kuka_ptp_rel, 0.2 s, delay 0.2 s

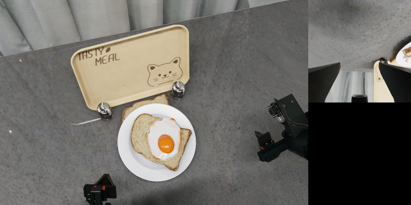R joints -19 96 34 7 -19 -23, 349 -310 121, 63 12 -77, -17 99 1, 69. L joints -31 100 18 47 -10 -95, 318 90 123, 76 -26 -60, -57 20 -80, 83. Camera 186 25 839, 39 -12 -91, -29 -96 0

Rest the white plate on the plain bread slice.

END
